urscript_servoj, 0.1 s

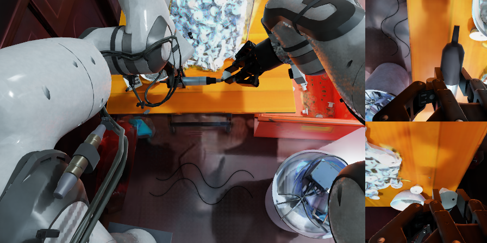R joints -20 8 27 -126 48 123 -123, 514 -6 108, -8 67 -74, -99 -12 -1, 29. L joints -35 -5 30 -137 -10 134 84, 490 134 93, 2 -17 -99, 99 12 0, 28. Camera 73 -1 810, 37 14 -92, 16 -98 -9
servoj([-0.3501, 0.1418, 0.4741, -2.2039, 0.8430, 2.1407, -2.1391]) # right
rq_move(171) # right
servoj([-0.6193, -0.0789, 0.5249, -2.3842, -0.1821, 2.3430, 1.4620]) # left
rq_move(174) # left

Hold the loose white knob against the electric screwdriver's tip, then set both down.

servoj([-0.4521, 0.3050, 0.4224, -2.0869, 0.8985, 1.8550, -2.3141]) # right
rq_move(255) # right
servoj([-0.6204, -0.0740, 0.5248, -2.3811, -0.1836, 2.3439, 1.4573]) # left
rq_move(255) # left
